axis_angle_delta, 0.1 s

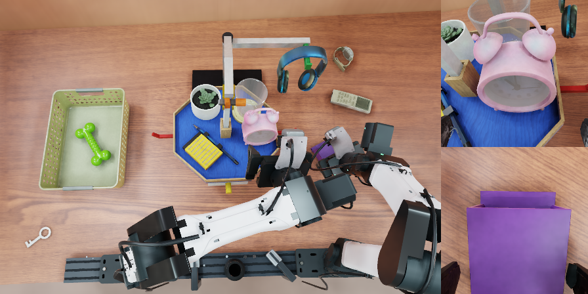R 274 -280 22, 35 18 -92, 45 -89 -1, 80. L 253 -79 206, 83 18 -53, 6 -97 -23, 93. Camera 33 31 895, 32 0 -95, -2 -100 -1

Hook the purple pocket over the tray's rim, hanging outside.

right position: 0.0 0.0 0.0; gripper: 8.0
left position: 0.0 0.1 0.8; rotation: -0.65 -0.75 -0.14 0.8; gripper: 9.4
